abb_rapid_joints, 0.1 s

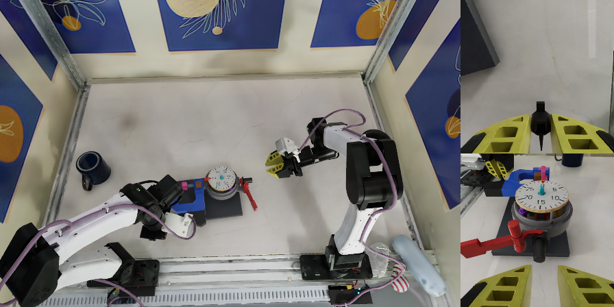R joints 4 104 61 -54 -69 -98, 274 -128 124, -12 93 -35, 99 13 -1, 17. L joints -43 65 34 -57 0 57, 116 199 48, 2 -2 -100, -99 17 -3, 13. Camera -175 -7 977, 51 0 -86, -3 -100 -1
T_ROB_R: MoveAbsJ [4.2,104.4,60.9,-54.5,-69.3,-97.8], vmax, fine, tool0;
T_ROB_R: g_MoveTo 17.3;
T_ROB_L: MoveAbsJ [-43.1,64.6,33.9,-56.8,0.0,56.7], vmax, fine, tool0;
T_ROB_L: g_MoveTo 12.7;

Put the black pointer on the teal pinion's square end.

T_ROB_R: g_MoveTo 16.7;
T_ROB_L: MoveAbsJ [-43.8,65.5,48.8,-72.0,-0.2,52.1], vmax, fine, tool0;
T_ROB_L: g_MoveTo 0.0;
